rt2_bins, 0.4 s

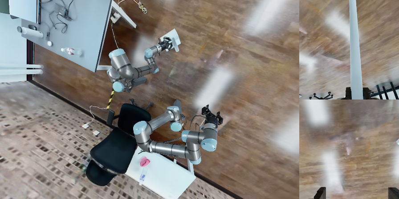R 383 -432 1109, 48 2 -88, -2 100 1, 88. L 678 148 739, 75 -35 -57, 51 84 16, 18. Camera 486 -67 1959, -36 7 -93, 51 -82 -26

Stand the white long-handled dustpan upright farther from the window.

0 128 128 128 128 128 128 0 128 128 128 128 128 128 255
